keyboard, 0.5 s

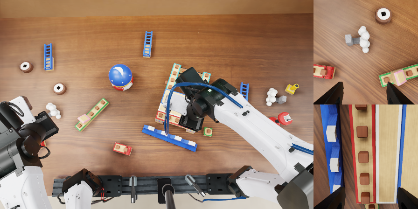R 110 666 163, -13 99 1, 33 3 94, 55. L -350 590 128, -31 82 48, 84 0 54, 43. Camera 780, 0 95 30, 100 0 0

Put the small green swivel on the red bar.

R> d59 f22 s13 q3
